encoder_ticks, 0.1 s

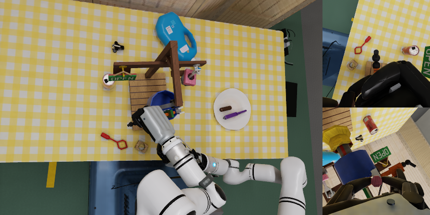R joints 49 -94 8 -93 -116 71 -72, 319 57 281, 79 47 -39, -25 83 50, 15, tips -7 80 131, -5 120 138, -14 89 85, -32 88 81, -51 93 79. L joints -124 -77 -22 -103 -74 105 74, 373 136 293, 0 30 -95, 97 23 8, 9, tips 13 79 131, 15 114 137, 20 86 84, 37 87 77, 56 94 73. Camera 347 258 1032, 10 -25 -96, -1 -97 25
2608,978,2139,991,732,2861,1231,15,-7,80,131,-5,120,138,-14,89,85,-32,88,81,-51,93,79,637,1176,1802,877,1201,3248,2895,9,13,79,131,15,114,137,20,86,84,37,87,77,56,94,73

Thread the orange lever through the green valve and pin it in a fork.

2611,976,2141,991,734,2859,1232,0,-7,80,132,-5,120,138,-14,89,85,-32,88,81,-51,93,79,637,1177,1802,877,1201,3248,2894,0,13,79,131,15,113,137,20,86,84,37,87,77,56,94,73
